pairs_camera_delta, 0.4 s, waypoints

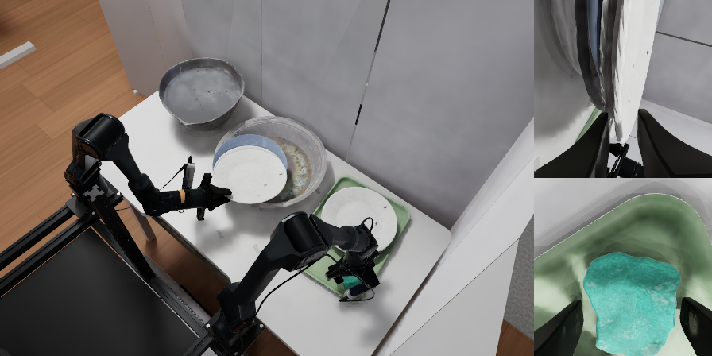R 238 280 1229, 1 56 83, -90 36 -23, 75. L -122 52 1272, 88 -7 46, 23 -80 -56, 21. Camera 1198, 0 -55 -83

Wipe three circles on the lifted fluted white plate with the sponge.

R: position x=+0 y=+1 z=+0 rotation rx=+0.4 ry=-0.2 rz=-0.1 grip=-35 | L: position x=+4 y=-1 z=-1 rotation rx=-1.2 ry=+0.0 rz=-0.5 grip=-21
